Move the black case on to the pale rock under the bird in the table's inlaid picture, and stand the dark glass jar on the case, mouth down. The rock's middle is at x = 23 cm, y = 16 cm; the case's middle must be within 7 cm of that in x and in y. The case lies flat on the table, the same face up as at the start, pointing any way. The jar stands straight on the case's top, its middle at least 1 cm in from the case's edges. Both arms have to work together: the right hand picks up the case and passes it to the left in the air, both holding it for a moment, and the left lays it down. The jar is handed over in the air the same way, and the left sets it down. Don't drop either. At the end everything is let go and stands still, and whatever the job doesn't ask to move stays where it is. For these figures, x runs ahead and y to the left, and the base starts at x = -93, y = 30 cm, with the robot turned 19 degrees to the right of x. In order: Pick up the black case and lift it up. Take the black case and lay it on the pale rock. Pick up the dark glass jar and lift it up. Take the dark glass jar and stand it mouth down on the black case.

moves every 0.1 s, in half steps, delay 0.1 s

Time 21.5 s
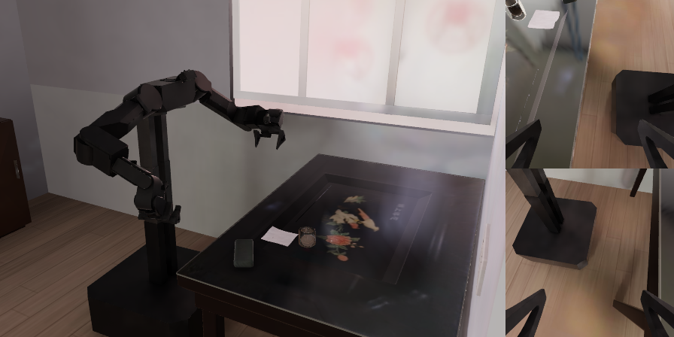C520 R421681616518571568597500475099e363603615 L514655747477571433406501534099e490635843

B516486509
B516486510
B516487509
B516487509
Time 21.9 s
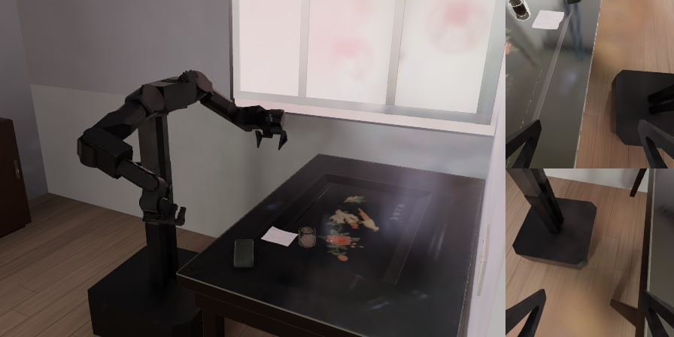C520 R425681612516571569597500476099e367603611 L516655746478571433405501532099e491635841

B515487509
B515486509
B515486510
B515486510
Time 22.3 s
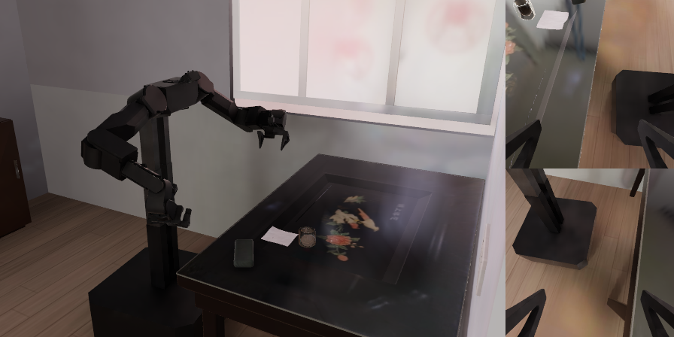C520 R430681609515571569598500478099e372603607 L518655744479571433405501530099e492635838

B516486510
B516486509
B516486509
B516486509
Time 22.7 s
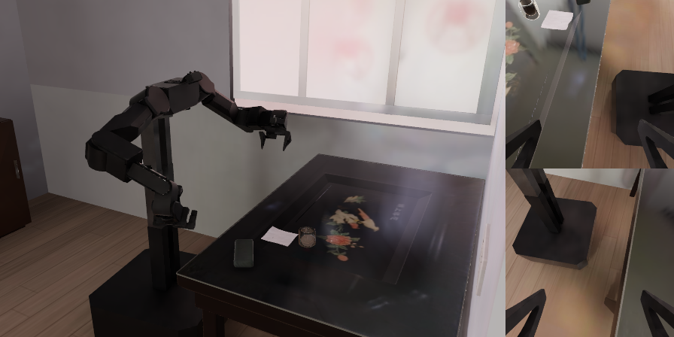C520 R436681605514571569598500480099e378603601 L521655742481571432404501528099e492635836

B516486509
B515487510
B515487510
B515487510
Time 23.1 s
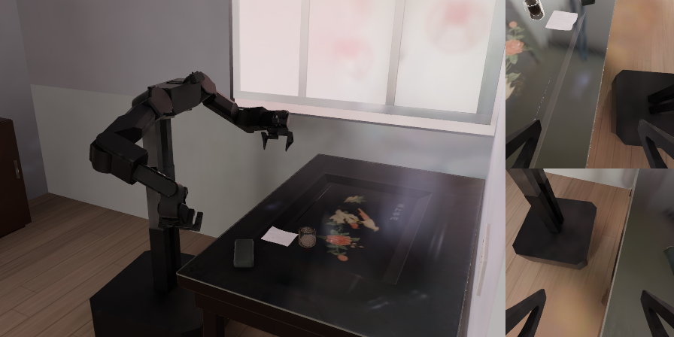C520 R441681602512571569598500482099e383603597 L524655740482571432404501526099e493635833

B515487509
B516486509
B516486509
B516486509
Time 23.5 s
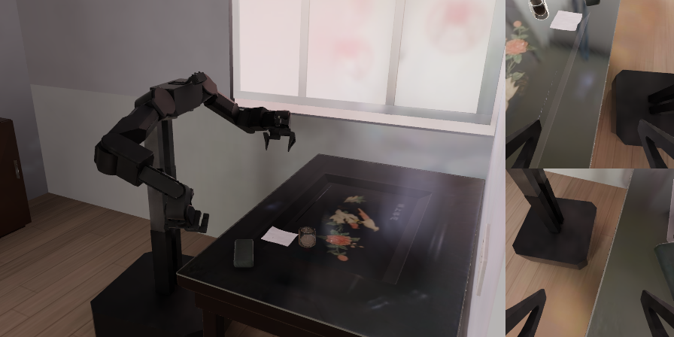C520 R446681598511571570599500484099e388603593 L526655738483571431403501525099e494635831

B516486510
B515486510
B515486510
B515486509
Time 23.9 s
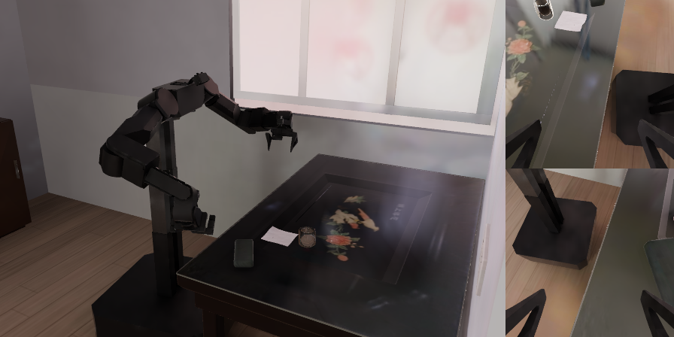C520 R451681596510571570599500486099e393603589 L529655737484571431403501523099e495635829

B515486509
B515486509
B516487509
B516487510
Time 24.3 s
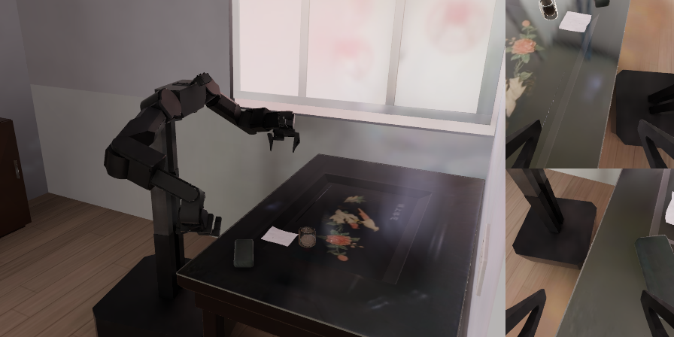C520 R456681592509571570599500488099e398603585 L531655735486571431402501521099e496635827

B516487510
B516486510
B515486509
B515486509
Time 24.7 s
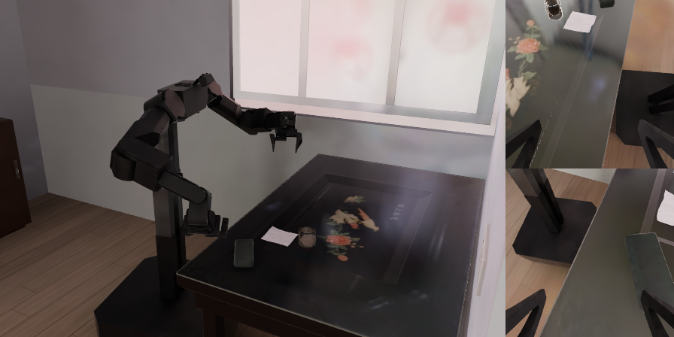C520 R461681590507571570599500490099e404603581 L534655734487571431402501519099e497635825

B515486509
B515486509
B515486510
B515486510
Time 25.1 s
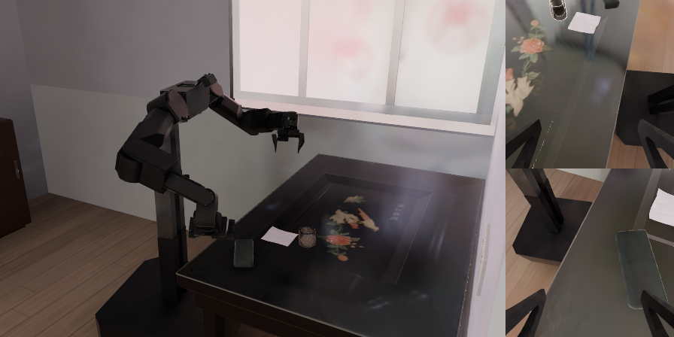C520 R467681586506571570600500492099e410603576 L537655732488571430401501517099e498635822

B516486509
B516487509
B516487509
B515487509
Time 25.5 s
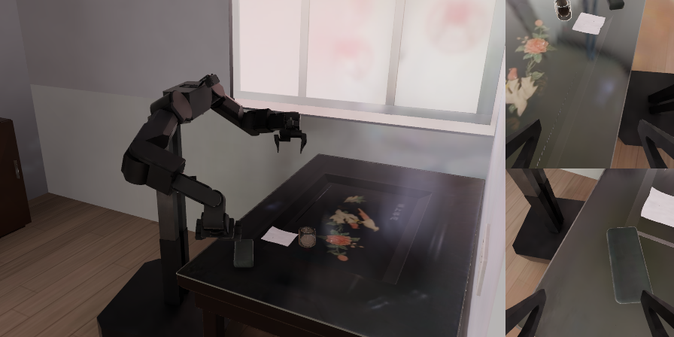C520 R472681584505571570600500493099e415603573 L539655731490571430401501516099e498635820

B515486510
B515486510
B515486510
B515486509
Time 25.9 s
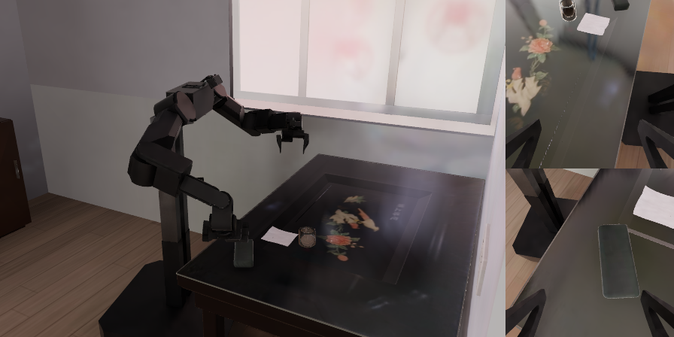C520 R478681581503571570600500495099e421603569 L542655729491571430401501513099e500635818

B515486509
B515486509
B516486509
B516487509
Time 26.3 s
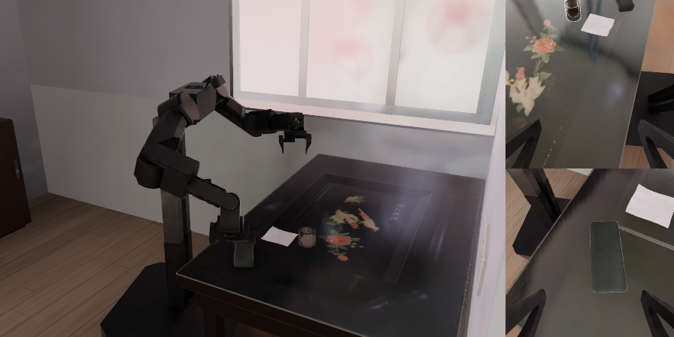C520 R484681578502571570600500497099e427603565 L545655728492571430401501512099e501635815

B516487510
B516487510
B515486510
B511489507
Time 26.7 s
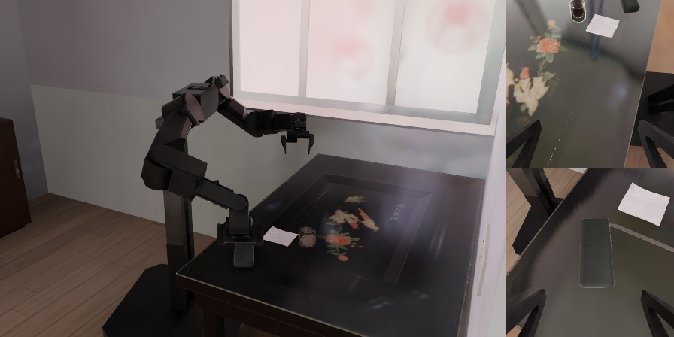C520 R489681576501571570600500499099e432603562 L548655727494571430400501510099e502635814

B507492504
B504496502
hold
hold
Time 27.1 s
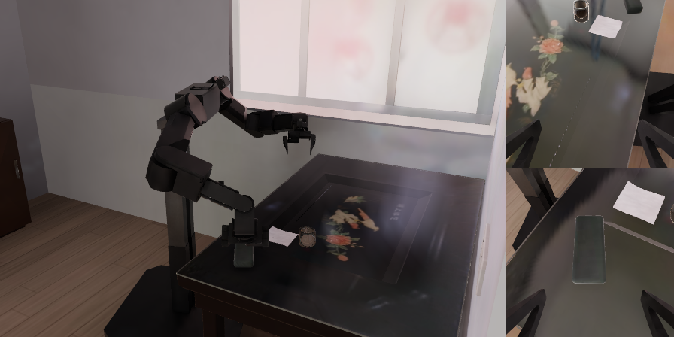C520 R492681575500571570600500500099e436604560 L549655726494571430400501509099e503635812

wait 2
R498518511
R494538521
R487570543
R484594558
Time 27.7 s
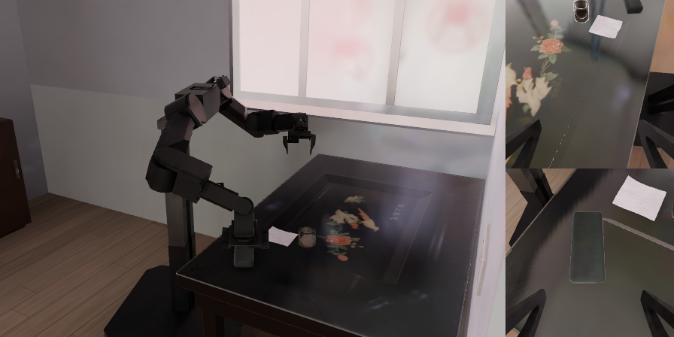C520 R492687577501573569600499500099e436607560 L549655726494571430400501509099e503635812

R488588561
R493572552
R495550529
R495536519
